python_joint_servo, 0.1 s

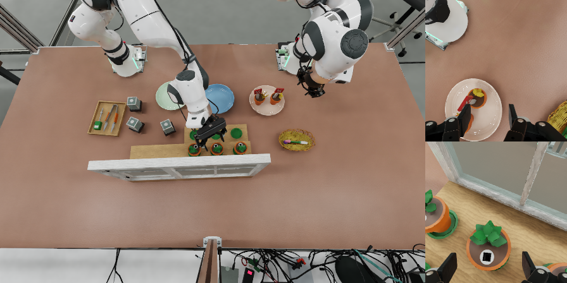R joints 64 38 -20 -104 7 172 15, 557 22 126, 47 28 -84, 51 -86 0, 85. L joints 64 -64 -69 -137 -44 83 -96, 328 420 242, -29 11 -95, 83 53 -19, 54. Camera 823 26 935, -33 -2 -94, 0 100 -2
right.servo_j([1.115, 0.669, -0.345, -1.813, 0.129, 3.004, 0.254])
right.gripper.move(0.085)
left.servo_j([1.120, -1.116, -1.202, -2.392, -0.765, 1.447, -1.684])
left.gripper.move(0.054)

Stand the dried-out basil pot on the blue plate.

right.servo_j([1.098, 0.719, -0.337, -1.752, 0.132, 3.005, 0.255])
